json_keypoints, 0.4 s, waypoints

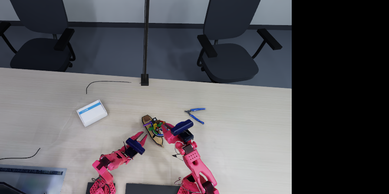R 223 -67 198, 77 44 -45, -48 88 3, 10. L 225 29 79, 78 -56 -27, -59 -80 -5, 18. Camera -105 24 878, 57 0 -82, 4 -100 3
{"right": {"points": [130.5, -119.8, 252.7, 230.6, -79.8, 198.0, 216.3, -53.8, 198.8]}, "left": {"points": [131.1, 96.8, 110.9, 213.5, 13.8, 77.7, 236.3, 44.6, 79.5]}}

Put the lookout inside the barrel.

{"right": {"points": [130.5, -121.4, 269.4, 228.7, -77.1, 215.7, 219.1, -59.6, 216.2]}, "left": {"points": [144.9, 125.7, 143.2, 228.5, 65.0, 79.2, 245.6, 98.1, 81.0]}}
